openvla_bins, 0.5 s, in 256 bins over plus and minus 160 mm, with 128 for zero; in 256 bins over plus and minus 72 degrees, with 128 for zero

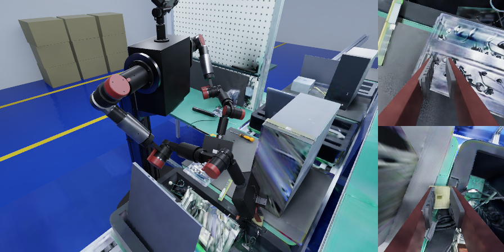R 265 341 776, 48 83 29, -43 51 -74, 20. L 112 213 987, -22 97 4, -92 -22 33, 16. Base. Camera 857, 0 -83 -56

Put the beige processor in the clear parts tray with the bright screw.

127 134 131 127 129 128 28 139 83 118 129 127 127 112 128 128 128
